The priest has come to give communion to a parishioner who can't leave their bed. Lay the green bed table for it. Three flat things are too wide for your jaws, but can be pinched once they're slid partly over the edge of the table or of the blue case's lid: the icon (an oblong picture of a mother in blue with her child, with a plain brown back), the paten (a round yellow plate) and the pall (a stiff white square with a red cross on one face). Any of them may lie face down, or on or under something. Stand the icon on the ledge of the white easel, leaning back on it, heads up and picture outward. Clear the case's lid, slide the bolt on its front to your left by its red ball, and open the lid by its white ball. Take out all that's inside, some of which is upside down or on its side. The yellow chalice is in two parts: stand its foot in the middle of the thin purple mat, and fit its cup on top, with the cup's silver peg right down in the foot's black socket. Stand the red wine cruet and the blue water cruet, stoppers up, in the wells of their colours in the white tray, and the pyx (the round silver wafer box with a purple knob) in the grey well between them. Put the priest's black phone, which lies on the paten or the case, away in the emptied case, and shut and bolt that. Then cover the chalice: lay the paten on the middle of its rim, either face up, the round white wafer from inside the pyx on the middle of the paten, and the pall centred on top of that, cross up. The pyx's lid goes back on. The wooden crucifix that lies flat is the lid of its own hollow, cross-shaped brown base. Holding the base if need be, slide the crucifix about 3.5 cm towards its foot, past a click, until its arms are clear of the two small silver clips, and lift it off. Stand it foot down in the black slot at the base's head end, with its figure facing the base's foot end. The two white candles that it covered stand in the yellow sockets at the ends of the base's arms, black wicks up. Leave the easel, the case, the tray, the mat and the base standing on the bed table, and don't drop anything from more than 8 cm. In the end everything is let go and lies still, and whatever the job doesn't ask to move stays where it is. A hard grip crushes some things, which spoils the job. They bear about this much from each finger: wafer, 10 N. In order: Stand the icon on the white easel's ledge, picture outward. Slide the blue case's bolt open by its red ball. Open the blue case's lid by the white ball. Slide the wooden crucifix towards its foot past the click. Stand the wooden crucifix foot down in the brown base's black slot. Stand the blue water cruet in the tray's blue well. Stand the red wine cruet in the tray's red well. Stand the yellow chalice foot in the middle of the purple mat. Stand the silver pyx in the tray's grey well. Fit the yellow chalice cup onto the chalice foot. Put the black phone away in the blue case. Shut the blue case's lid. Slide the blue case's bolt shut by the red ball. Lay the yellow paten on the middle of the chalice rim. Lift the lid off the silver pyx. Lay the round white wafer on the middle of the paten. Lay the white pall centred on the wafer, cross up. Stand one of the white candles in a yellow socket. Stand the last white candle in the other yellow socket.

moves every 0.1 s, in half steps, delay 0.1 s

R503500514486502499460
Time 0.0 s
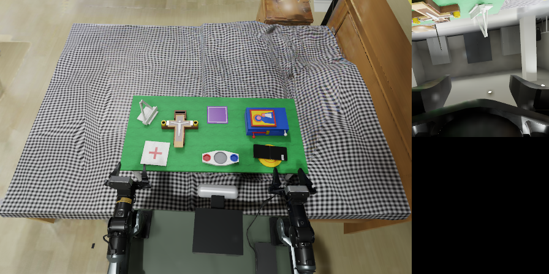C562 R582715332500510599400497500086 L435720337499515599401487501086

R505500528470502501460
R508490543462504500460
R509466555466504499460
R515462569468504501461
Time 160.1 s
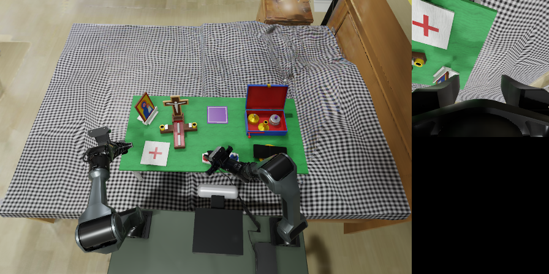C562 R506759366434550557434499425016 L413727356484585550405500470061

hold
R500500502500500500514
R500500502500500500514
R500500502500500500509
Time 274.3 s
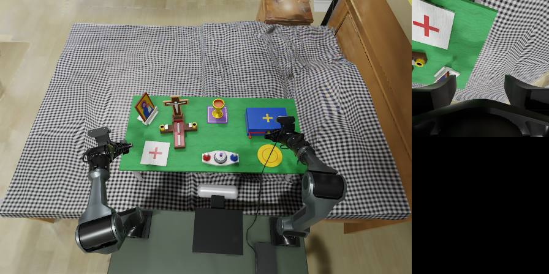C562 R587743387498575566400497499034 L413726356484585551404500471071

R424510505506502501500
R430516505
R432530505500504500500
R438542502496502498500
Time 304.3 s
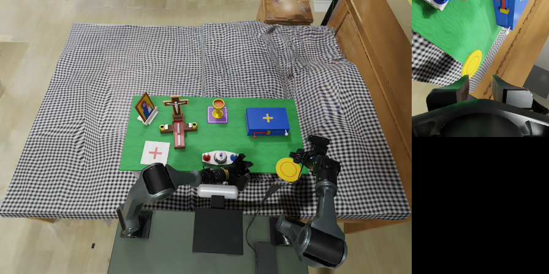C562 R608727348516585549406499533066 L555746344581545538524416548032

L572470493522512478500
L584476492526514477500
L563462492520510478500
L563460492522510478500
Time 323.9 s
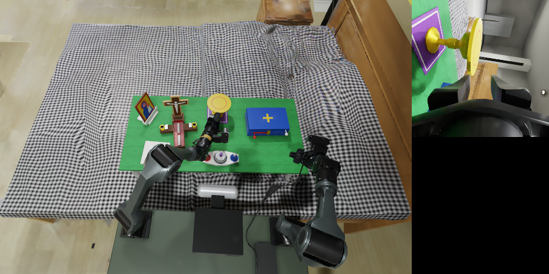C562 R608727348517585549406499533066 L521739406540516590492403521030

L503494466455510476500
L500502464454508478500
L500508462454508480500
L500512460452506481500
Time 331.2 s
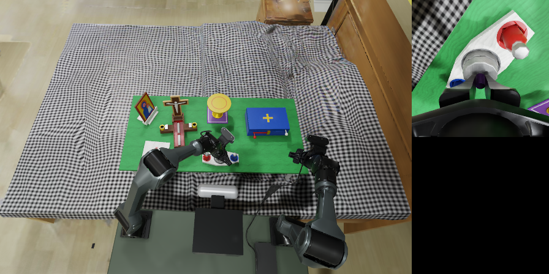C562 R607726348517584551405501530063 L525761365526594520437501578012

R445480513520474480492 L496406504507498493500
R451486515516476482493 L499400510511498489500
R451492515515476484500 L489400511515498486500
R447494517515474486500 L477404512515496486500
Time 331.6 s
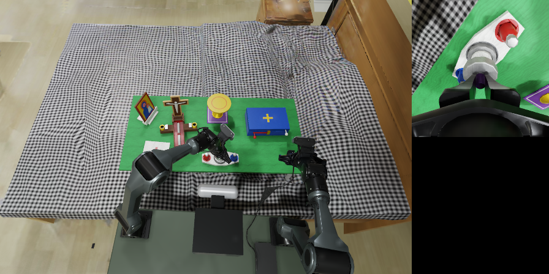C562 R597724350516577561402508516053 L523749363527594521437501578012

R445496517517472488500 L469406511517494486500
R463496514513482491500 L477436510511494491500
R461500514511480491500 L471442511511494493500
R451502517511478491500 L461440510511492493500
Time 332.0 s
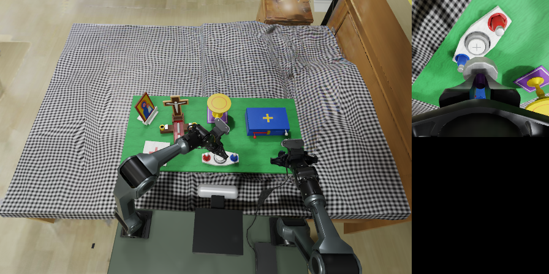C562 R589724352512573568401513503052 L519736363532591526435501576012

R439504518511472491500 L449430511513490491500
R457502514509480493500 L465446513513492491500
R453508515507478493500 L461450512513490493500
R443514518505474493500 L451452511511490493500
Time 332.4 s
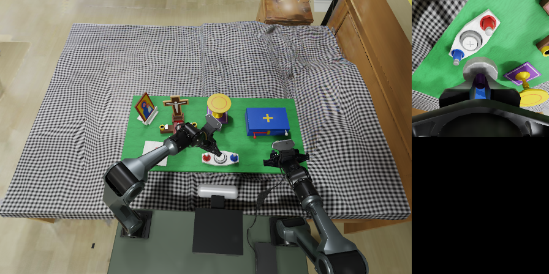C562 R581724354506569572402517492052 L512727363534589531432501573012

R430520521505468493500 L439444512513486491500
R451514515506476495500 L457456514511490493500
R447516515504476498500 L457460514511490493500
R437522516502474498500 L449462513512488495500
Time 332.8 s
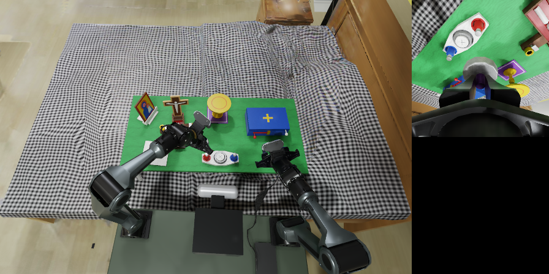C562 R572727357497567574404519478052 L502720362534587536427500569012

R421528518502468496500 L435458510513484493500
R443520514502476498500 L455468514512488495500
R443520514500478500500 L453472515512488495500
R437526514498476500500 L445472515512484495500
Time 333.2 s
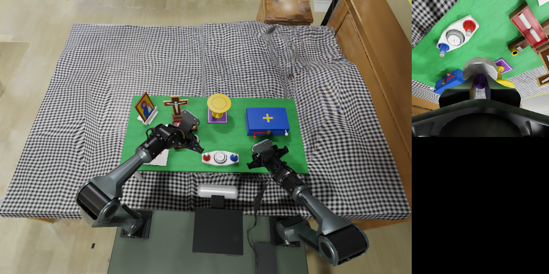C562 R561731359487567573409520465052 L493714361534584541423500564012

R423532518496472500500 L431468515512482495500
R441516516500478502500 L449474517510486497500
R441516518498480502500 L449478517510484497500
R435522518496478504500 L441482516512482497500
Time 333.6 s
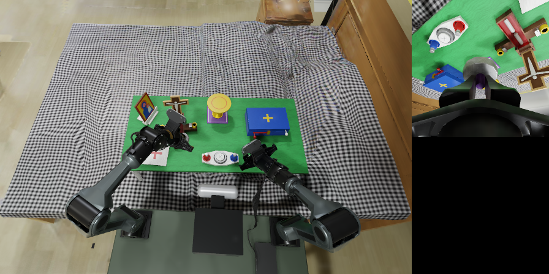C562 R551737361477570568414519452052 L483709360532582547418500557012

R424530520494476505500 L429480517512478497500
R441518516496480504500 L448484519510482497500
R445518515495482507500 L446486521510482499500
R441524516493482507500 L436488520510478499500
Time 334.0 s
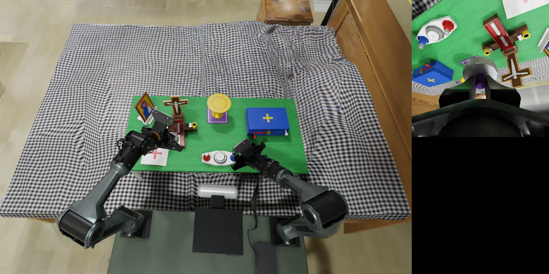C562 R541743363469572562420515442052 L472706359529580553412500548012

R429534517489478509500 L424488520510474499500
R447520513493484507500 L444490522508480499500
R453526513491486507500 L444494522508478501500
R455534516488488505500 L436496522506476501500
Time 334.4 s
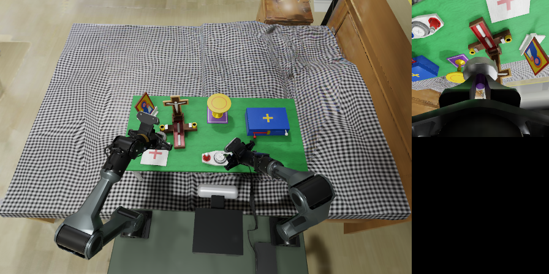C562 R531750365459575552427508432052 L461703358523578558407500537012

R449546517486486505500 L422498520506472501500
R463528514492490505500 L440498522506478501500
R481504512 L440502522504476502500
R495484513 L432506523502474502500
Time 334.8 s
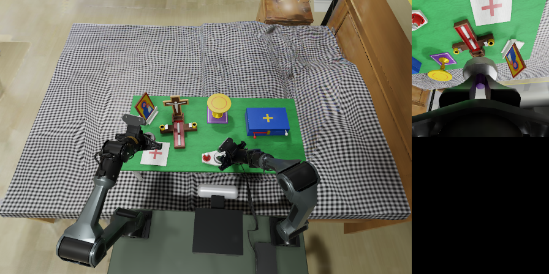C562 R524759365454578541433500426052 L450703357515577562403500524012

R501476514506502501500 L422508522500470502500
R501476512506504501500 L416514520498468502500
R503476512506504501500 L414520521496466502500
R503478512506504501500 L422522520494470503500
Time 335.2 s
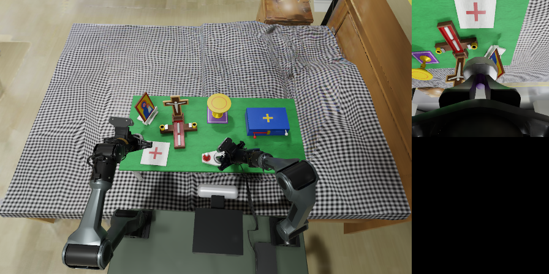C562 R523760365453578541434499425052 L439704356505578562400500507012

R503478512506504501500 L422530520490470503500
R505482510 L420540520486470501500
R505488508 L426544521486474501500
R507496505 L430558521480476498500
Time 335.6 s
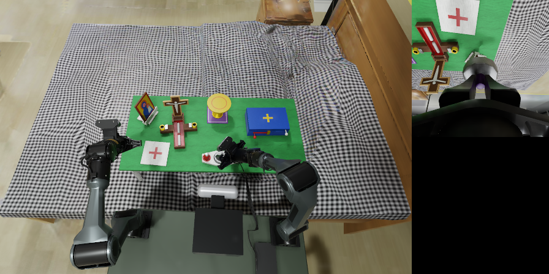C562 R523757366452577543433500426052 L427707355495581558400500491012

R504500504 L436566520476478498500
R504500502 L444568520476480496500
L460550520482488498500
L470548519484492500500
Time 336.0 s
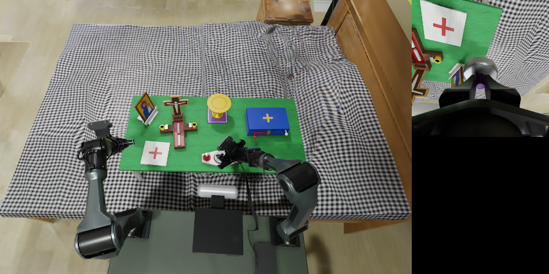C562 R523757367453577543433501426052 L418715354490587548402501479012

L476548518484494500500
L478548518484494498500
L477546516486496497500
L479540516488496499500
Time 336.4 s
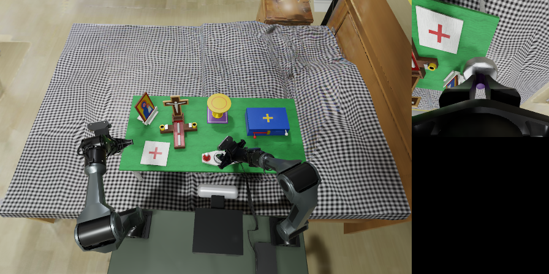C562 R523757367453577544432501426052 L416719354491590542403501476012

L483538514488498499500
L485536516488498499500
L483536514488498499500
L485536514488498499500
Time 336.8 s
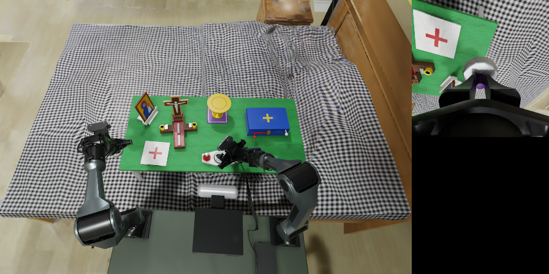C562 R523757367453577544432501426052 L415723354491592538403501474012

L485532514490498499500
L487526513494498501500
L487520513
L489518513
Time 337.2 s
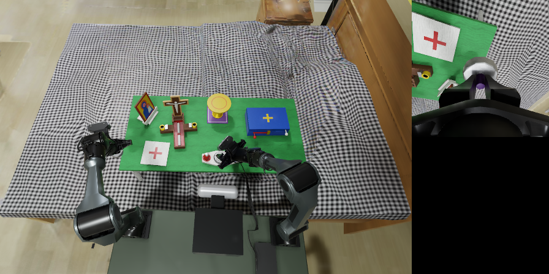C562 R523757367453577544432501426052 L415724354492593535404501474012

L489518513
L489518513
L489514513
L493506511
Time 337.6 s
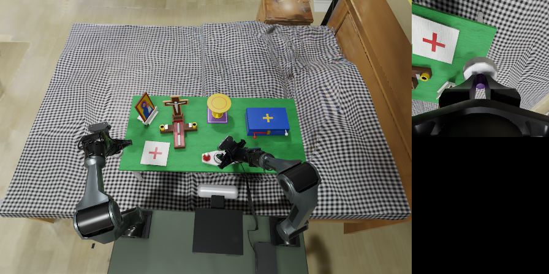C562 R523757367453577544432501426052 L414726355492594533404501474012

L497502506
L498498504
hold
hold
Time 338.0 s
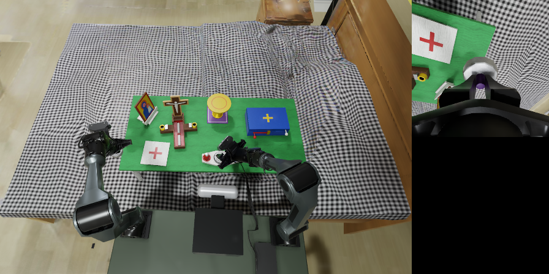C562 R523757367453577544432501426052 L413727356491594533404500473012

hold
R494512499498498500500
R490520497498496502500
R490520497
R490522497
R490522497
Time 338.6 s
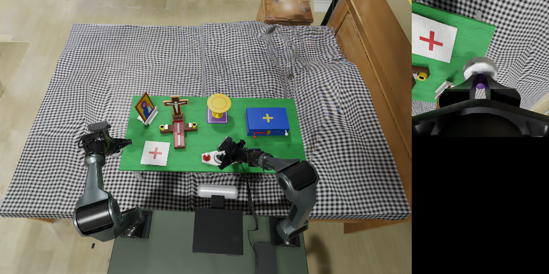C562 R523759367453577543434502425052 L413727356491594533404500473012

R491522495
R491522493
R489522493496498504500
R489524493496498504500
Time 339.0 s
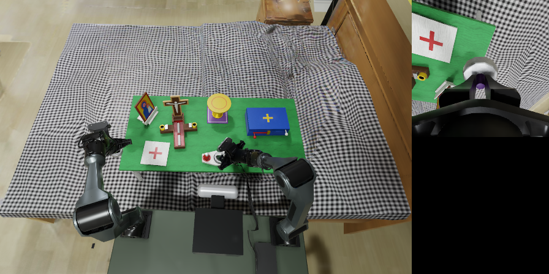C562 R523761367454577544433502426052 L413727356491594533404500473012

R489520491496498504500
R493520491
R495520488494498503500
R495520488494498501500
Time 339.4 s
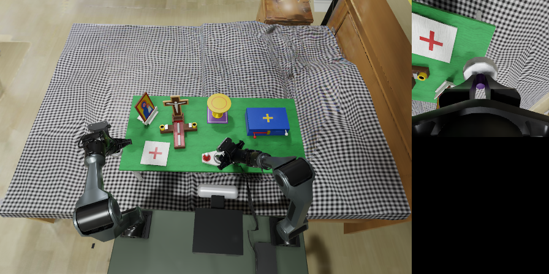C562 R522761368452576544433502425052 L413727356491594533404500473012

R495520488494498501500
R497520488494498501500
R497518488
R497518488
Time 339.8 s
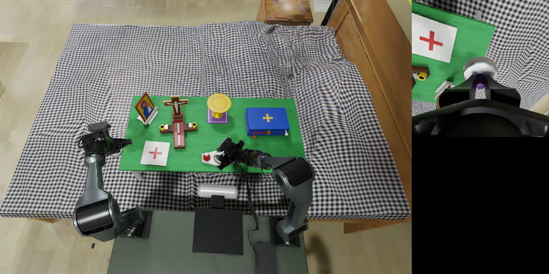C562 R522761368452576544434501425052 L413727356491594533404500473012

R497518488
R497512488
R497506488
R497506488
R497508488
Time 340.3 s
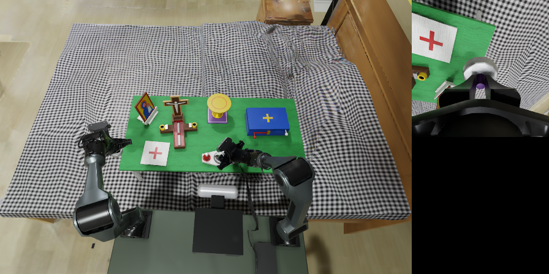C562 R522762368451576543433500426052 L413727356491594533404500473013

R499508492
R499506492
R499506492
R499506492
R499506494
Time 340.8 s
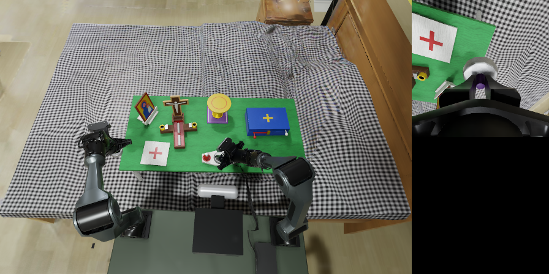C562 R522762367451576543433499425052 L413727356491594533404500473013

R499506494
R499506494
R500504496
R502504498
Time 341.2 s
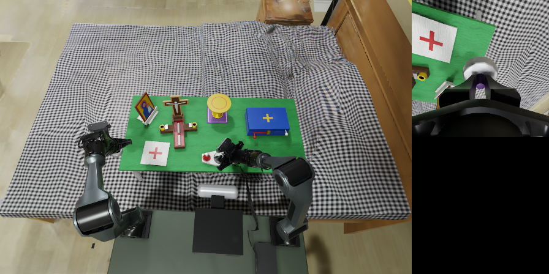C562 R522762367451577542434500424052 L413727356491594533404500473013

hold
hold
hold
R502500502500502500495
R502500502500502500495
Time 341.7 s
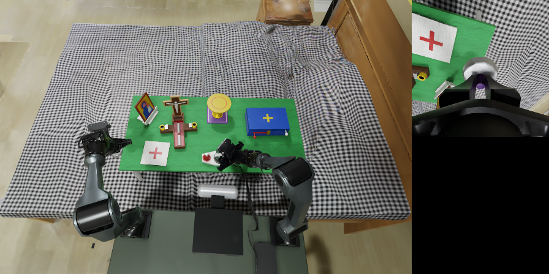C562 R522762366451577541435499424051 L413727356491594533404500473013

R502500502500502500495
R504500504500502500495
R504500504500502500495
R502500504500502500495
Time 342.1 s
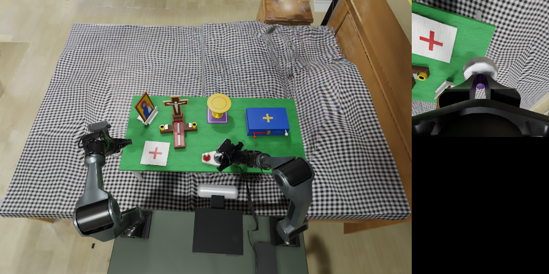C562 R521762366451577541435499424044 L413727356491594533404500473013

R502500504500502500495
R504500504500502500495
R504500504
hold
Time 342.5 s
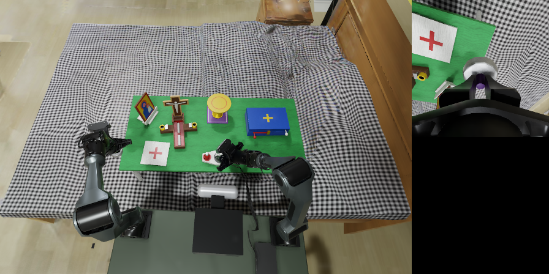C562 R521762366451577541434499425038 L413727356491594533404500473013

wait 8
R500478502
R502454502
R500422522514506497500
R492394543528510497500
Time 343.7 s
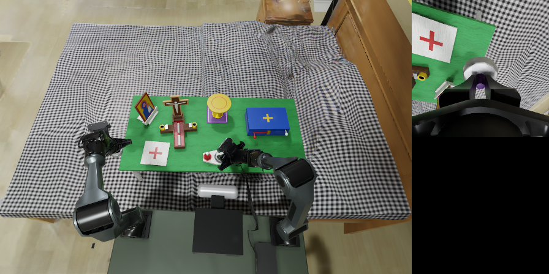C562 R524760367454578542432499426038 L413727356491594533404500473013

R480378566536514498500
R473374577538518498500
R473376589534524497500
R473380595530528497500
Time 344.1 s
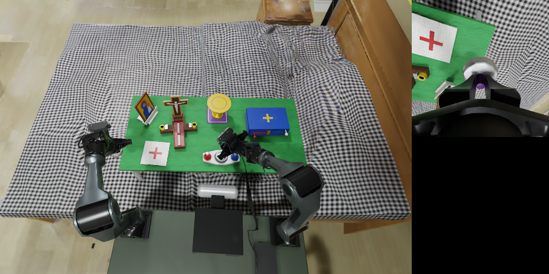C562 R525745378463571559425515435037 L413727356491594533404500473013

R476386601522530498500
R478398603512528499500
R477416591504524502500
R472424579502518504500
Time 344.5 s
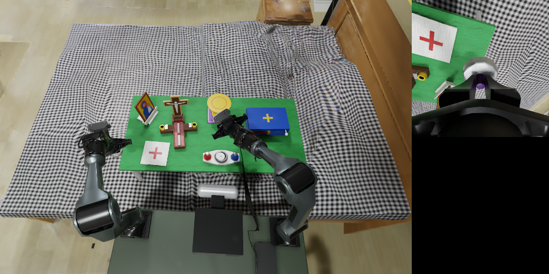C562 R525732397479567572414522454037 L413727356491594533404500473013

R470430567505512506500
R471428569505508510500
R473426575505506512500
R474428561507502511500
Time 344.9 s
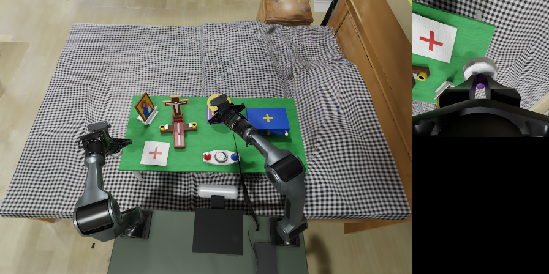C562 R524728408487571570408518464037 L413727356491594533404500473013

R474428561507500513500
R472426565508498515500
R473426553509496513500
R475430549511494513500
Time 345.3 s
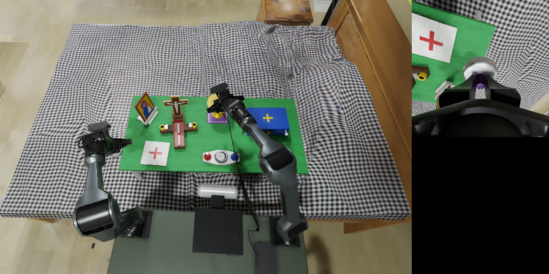C562 R523727418487575565406511468037 L413727356491594533404500473013

R474430547514494515500
R473428549514492515500
R475426537515492513500
R477428528517492510500
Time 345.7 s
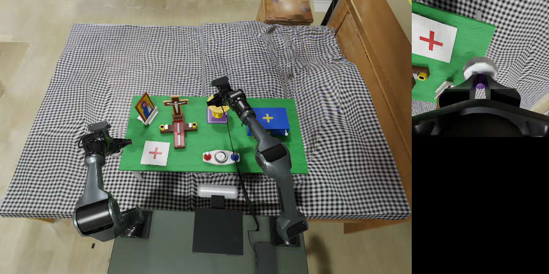C562 R523729425483577561405505468037 L413727356491594533404500473013

R476428526519492510500
R474428527519492510500
R476426526519492510500
R476424524521492510500
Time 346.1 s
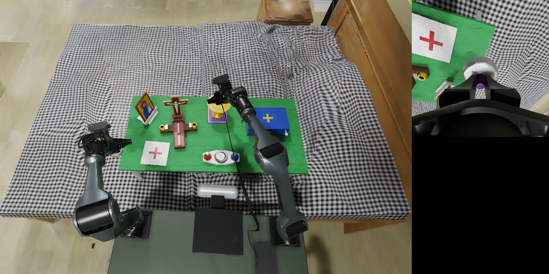C562 R522731428480578559406501466037 L413727356491594533404500473013

R476422524521492512500
R476420524521494512500
R476418518521494510500
R477414512523496508500
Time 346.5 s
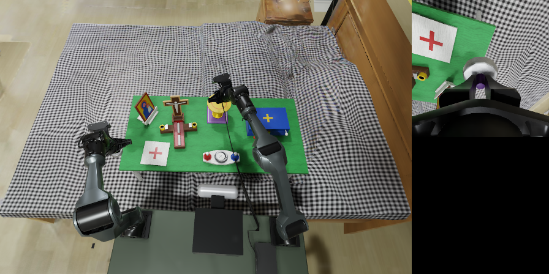C562 R522733431477579557406498465037 L413727356491594533404500473013

R477412510523496506500
R477410510523496508500
R477410510525496508500
R477410508525496508500
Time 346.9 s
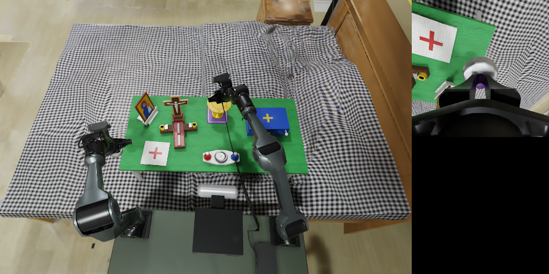C562 R522733431477579557407498464037 L413727356491594533404500473013

R479418508523498506500
R480442506517498504500
R484472502508498501500
R492490503
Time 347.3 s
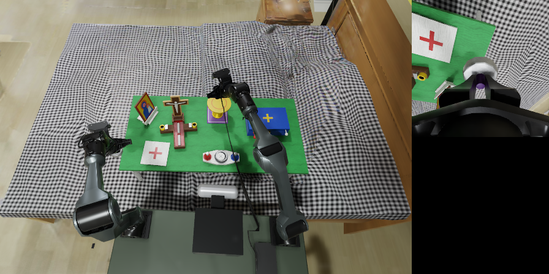C562 R520723432474573563407498463037 L413727356491594533404500473013

R500496502
R502502502
R502506502
R502504500
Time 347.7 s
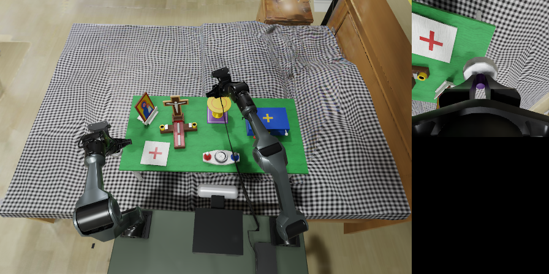C562 R519721432473572564407499462037 L413727356491594533404500473013

R502504500
R502504500
R502504500
R502504500
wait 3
